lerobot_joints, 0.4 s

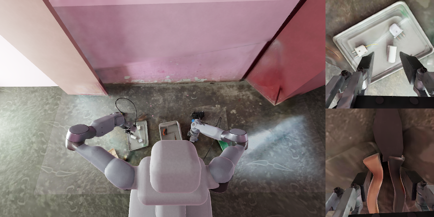R joints -12 52 -72 74 -47 21 -44, 379 -223 15, 1 1 -100, 21 98 1, 47. L joints -21 -32 101 -85 -16 -3 41, 391 306 160, -4 -24 -97, -94 33 -4, 42. Camera -27 28 1550, 42 1 -91, -1 -100 -2
{"right_j1.pos": -12.3, "right_j2.pos": 51.6, "right_j3.pos": -71.8, "right_j4.pos": 73.7, "right_j5.pos": -47.4, "right_j6.pos": 21.0, "right_j7.pos": -44.2, "right_grip.pos": 47, "left_j1.pos": -21.2, "left_j2.pos": -32.2, "left_j3.pos": 100.8, "left_j4.pos": -85.3, "left_j5.pos": -16.1, "left_j6.pos": -3.4, "left_j7.pos": 40.6, "left_grip.pos": 42}

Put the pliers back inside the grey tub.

{"right_j1.pos": -11.8, "right_j2.pos": 51.1, "right_j3.pos": -71.6, "right_j4.pos": 74.5, "right_j5.pos": -47.1, "right_j6.pos": 21.1, "right_j7.pos": -44.8, "right_grip.pos": 3, "left_j1.pos": -21.2, "left_j2.pos": -32.2, "left_j3.pos": 100.8, "left_j4.pos": -85.3, "left_j5.pos": -16.1, "left_j6.pos": -3.4, "left_j7.pos": 40.6, "left_grip.pos": 42}
